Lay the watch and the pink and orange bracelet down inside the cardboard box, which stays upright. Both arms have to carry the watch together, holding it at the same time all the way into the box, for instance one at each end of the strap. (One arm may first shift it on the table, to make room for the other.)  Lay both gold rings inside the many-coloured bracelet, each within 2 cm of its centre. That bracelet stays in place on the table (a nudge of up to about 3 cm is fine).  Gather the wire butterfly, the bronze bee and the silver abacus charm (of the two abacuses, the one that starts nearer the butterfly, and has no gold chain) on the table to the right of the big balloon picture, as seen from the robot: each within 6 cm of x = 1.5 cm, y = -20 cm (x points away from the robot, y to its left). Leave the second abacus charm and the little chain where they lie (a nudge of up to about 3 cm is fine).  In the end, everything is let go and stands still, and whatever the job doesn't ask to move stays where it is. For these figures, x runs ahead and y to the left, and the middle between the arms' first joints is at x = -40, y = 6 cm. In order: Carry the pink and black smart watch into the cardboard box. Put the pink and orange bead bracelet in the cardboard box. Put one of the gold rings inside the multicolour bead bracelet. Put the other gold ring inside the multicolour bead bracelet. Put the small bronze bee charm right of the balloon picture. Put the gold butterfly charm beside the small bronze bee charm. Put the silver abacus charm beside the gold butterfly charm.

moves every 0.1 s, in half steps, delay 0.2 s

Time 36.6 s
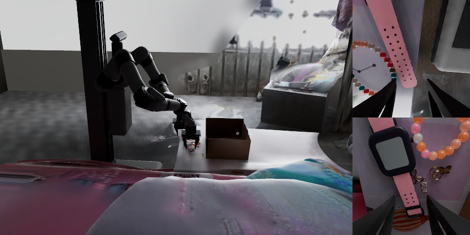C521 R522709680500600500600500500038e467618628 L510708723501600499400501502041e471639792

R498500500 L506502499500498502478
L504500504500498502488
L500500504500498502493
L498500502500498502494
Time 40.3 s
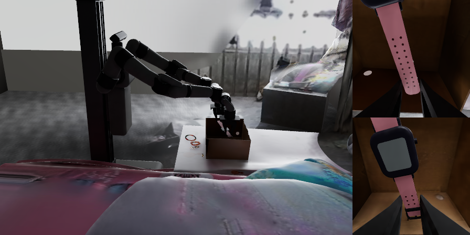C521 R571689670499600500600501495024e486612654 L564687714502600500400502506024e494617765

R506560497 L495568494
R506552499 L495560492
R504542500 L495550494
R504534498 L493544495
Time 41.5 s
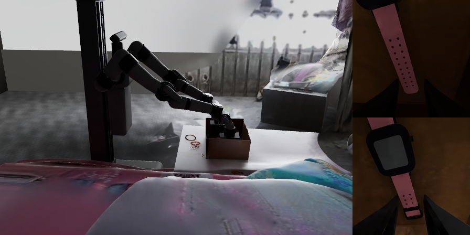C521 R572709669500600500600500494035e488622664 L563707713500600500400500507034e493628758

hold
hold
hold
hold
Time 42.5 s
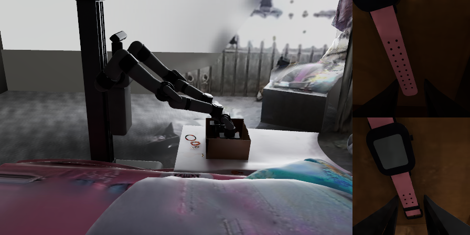C521 R571709670499600501600501494035e488620663 L563707712500600499400500507034e493627759

R509408489 L506422516
R508382483 L506396516
R502368476 L501382512
R483380445 L478382504
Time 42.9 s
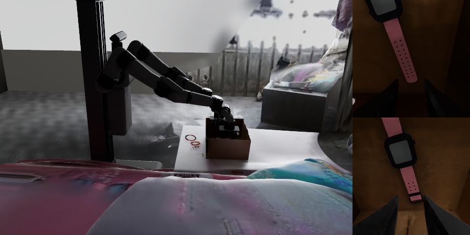C521 R572693671500600502600500494035e486612656 L562694710500600498400500508034e494621763

R468398419 L458392500
R445444387496492500492 L425430489504500502492
R431482372496480500492 L406456485504500500492e491450529
R405502389496462502495 L394486480e492464521
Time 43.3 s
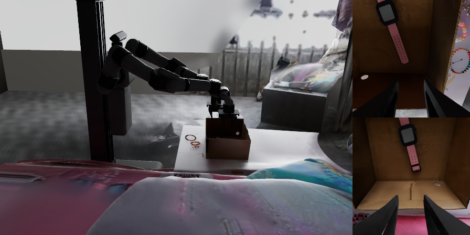C521 R566672660501600501600499498032e478600640 L554674707501600499400501509031e494612768

R391502414498448500500 L400498480
R378500447500442500500 L414528482
R376496462500444498500 L420560482
R375506472498444498500 L445594491500500502500
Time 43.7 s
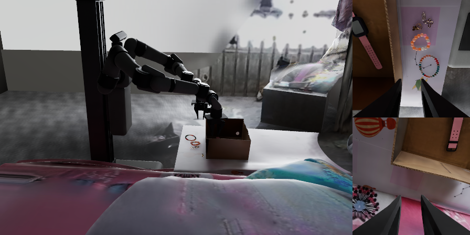C521 R548674645499600501596500528027e464594624 L534673702501600499400501510026e492609771

R377520476498444498500 L465610493
R410548481498442500500 L488594497
R444566485498442500500 L494582501
R479560494500442500500 L502552500
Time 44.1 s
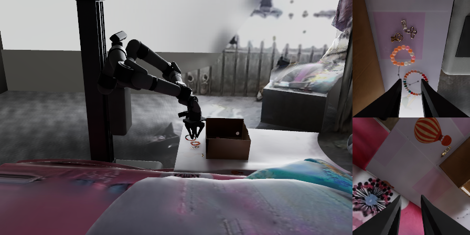C521 R523677641500600501576500565027e448587615 L524691700500600499400500509026e491620771

R490548503500440502500 L502534500
R505524506500466500500 L504514498
R505508508502490500500 L502506498
R504500504 L504500500
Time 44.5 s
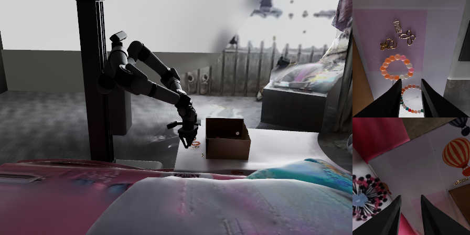C521 R517687639499600500545501589027e448591615 L523701700499600500400499509026e489627770

L504500502
L504500502
L504500502
hold
hold
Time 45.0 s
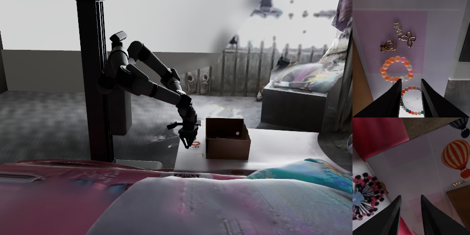C521 R517687639500600500543500590027e449592615 L524701700500600499400500509026e489627770

hold
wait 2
L500514502
L500528504
L498534502
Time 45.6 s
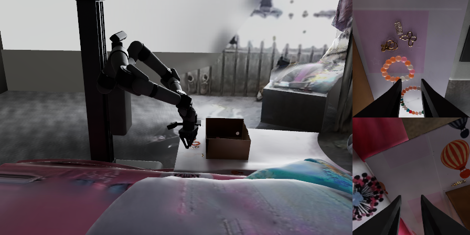C521 R518687640500600500543500590027e449592615 L524702700500600500400500509026e489628769

L498530498
L497520494
L498514496
L500506498500502500481
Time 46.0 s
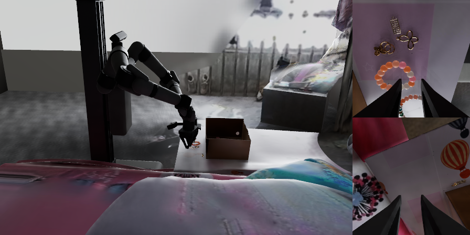C521 R518687640500600500543500590027e449592615 L524708701500600500400500509026e488631769

L500504498500502500481
L500500496500500500492
hold
L500490498
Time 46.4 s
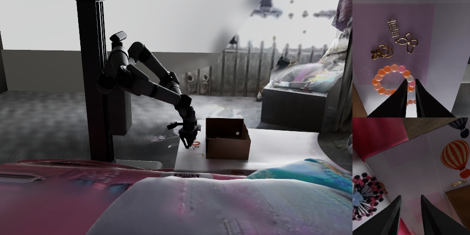C521 R518687640500600500543500590027e449592615 L524709701500600500400500510010e488632769

L500480500
L500466502
L502450504
L501468508
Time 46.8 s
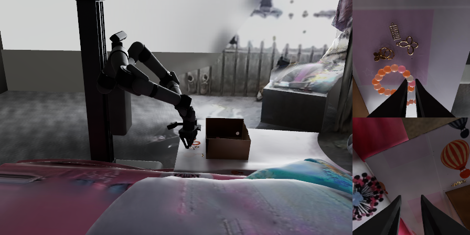C521 R518687640500600500543500590027e449592615 L524706699501600499401501511010e488631769

L499488508
L495500509
L495502509
L495502509
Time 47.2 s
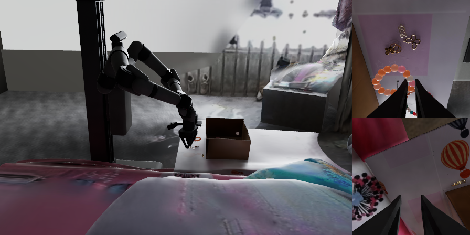C521 R518687640500600500543500590027e449592615 L525702699502600499401502511010e489628769

L493502507
L497502506
hold
hold
hold
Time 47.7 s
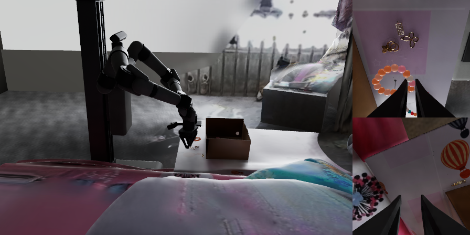C521 R518687640500600500543500590027e449592615 L524702700501600500401501510010e489627770

hold
L500470500
L500442500
L510404499
L514386503
L547388509
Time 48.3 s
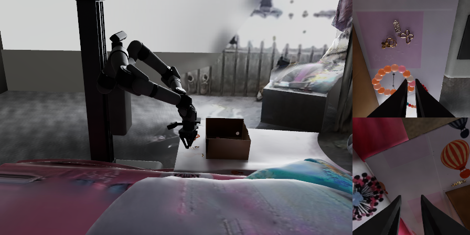C521 R518687640500600500543500590027e449592615 L523695700499600500401499510010e490623770

L576398515
R506506522500490500500 L601438524
R510512541500480500500 L613468527
R518522581500476500500 L615492529500498500500
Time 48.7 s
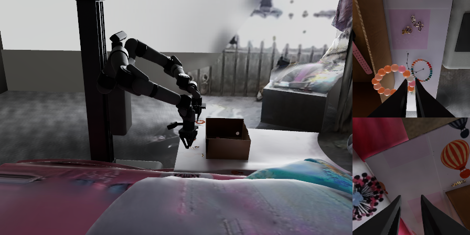C521 R518687640500600500541500591027e451593616 L535674703500600500401500510010e493609771

R524528602500476500500 L613498521
R527532614500474500500 L614504513e515494448
R529530612500476500500 L610518513e516500434
R528528602500476500500 L587544508
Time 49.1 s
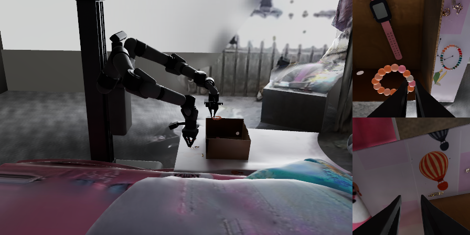C521 R522693659500600501523499597027e459599620 L559674711498600500400498507010e494607765

R525526596500476500500 L564568498498502496500
R520524586500476500500 L527594489
R516522579500474500500 L505600485
R514524565500474500500 L500584484
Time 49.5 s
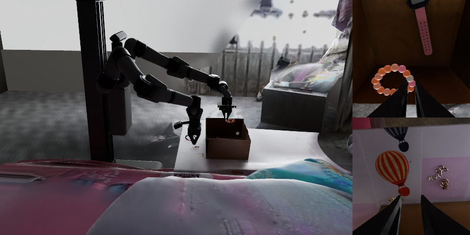C521 R527697675500600501510499600027e468606627 L573683715500600501400500507010e496610755

R511526553500476500500 L500572484
R506528538500486502500 L499562486
R502530524 L497558486
R501524510 L496546484
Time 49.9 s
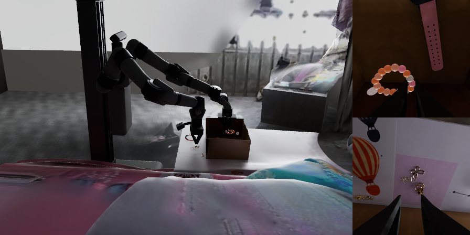C521 R530703687500600500492500600027e475613636 L574700714499600501400499507010e496617747

R498516504 L496538482
R502506502 L496526484
L497520488
L499512490500502498512
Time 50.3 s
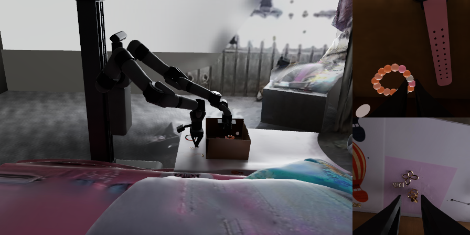C521 R530707688499600500492500600027e477615638 L574706714499600500400499507010e496620742

L497510490500500498512
L499506490500502498509
L501504494
L497504494
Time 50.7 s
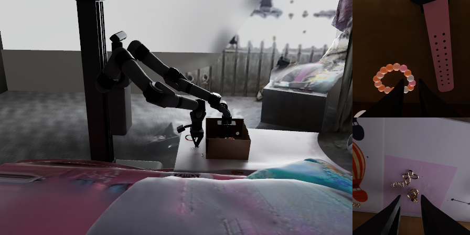C521 R530707688499600500492500600027e477616638 L574708713500600500400500507020e496621741

L497504494
hold
hold
hold
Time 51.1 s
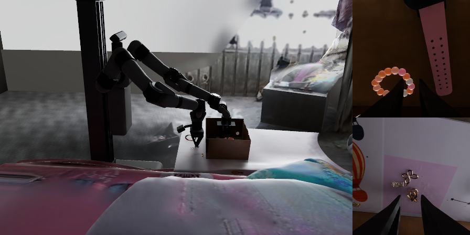C521 R530707688499600500492500600027e477616638 L574708713500600500400500508020e495622741

hold
R500506500 L500492498
R498514500 L500484498
R498516500 L504464504
R498514500 L511448513
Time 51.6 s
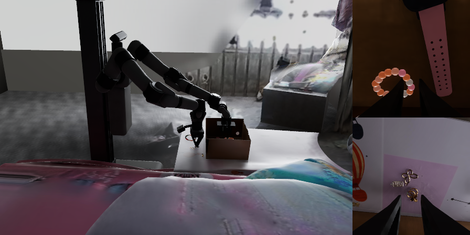C521 R530708689500600500491500600027e477616639 L572708710499600499400499510020e496620742

R500510500 L513432515
R500508500 L511422511
R500506500 L507408513
R500506500 L506400516
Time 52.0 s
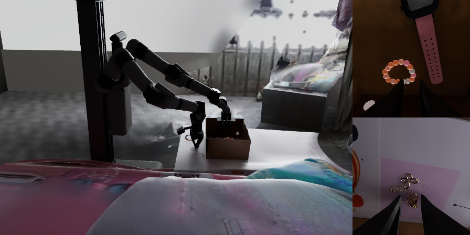C521 R530710689499600500491500600027e477617639 L573699710500600499400500509020e496615745

R500504500 L506384516
R500504500 L505374514
R498504500 L505418512
R498504500 L503470510
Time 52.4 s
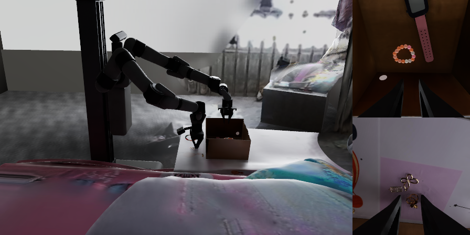C521 R530710689499600500491500600027e477618639 L574676711500600499400500509020e496606752

R498504500 L493506509
L493508509
R498504500 L495504509
R498504500 L495504507
